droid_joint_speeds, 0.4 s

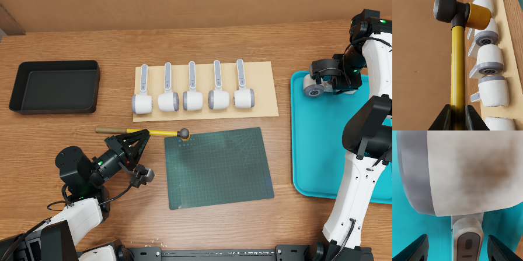R joints -13 150 141 -79 3 -100, 490 -379 47, 2 -6 -100, 100 -7 2, 49. L joints 15 82 12 51 60 99, 303 181 142, 69 -71 -15, -20 2 -98, 13. Camera 65 39 801, 35 2 -94, -1 -100 -2

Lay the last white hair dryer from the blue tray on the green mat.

[0.00, 0.07, 0.03, 0.00, 0.00, -0.01, 0.49, 0.00, 0.00, 0.00, 0.00, 0.00, 0.00, 1.00]
